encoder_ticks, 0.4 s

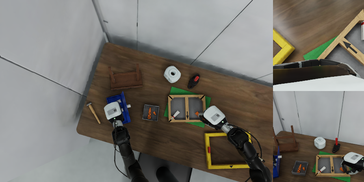R joints -39 -25 41 -5 -43 -4 47, 410 -12 44, -38 20 -90, 52 86 -2, 0, tips -50 145 164, -48 162 163, -38 120 98, -57 127 97, -78 130 93. L joints -8 15 37 -23 82 6 -70, 342 459 33, 14 -33 -93, 90 44 -2, 15, tips 59 134 170, 56 170 162, 42 123 105, 60 125 99, 80 126 100. Camera 303 350 1218, 14 4 -99, 27 -96 0
1600,1769,2511,1993,1560,2006,2581,0,-50,145,164,-48,162,163,-38,120,98,-57,127,97,-78,130,93,1961,2222,2471,1788,2982,2111,1253,15,59,134,170,56,170,162,42,123,105,60,125,99,80,126,100

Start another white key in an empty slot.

1592,1770,2506,1988,1560,2006,2577,0,-50,145,164,-48,161,162,-38,120,98,-57,127,97,-78,130,93,2000,2479,2393,1724,2705,2249,1227,0,60,134,170,56,170,163,42,123,105,60,125,99,80,126,100
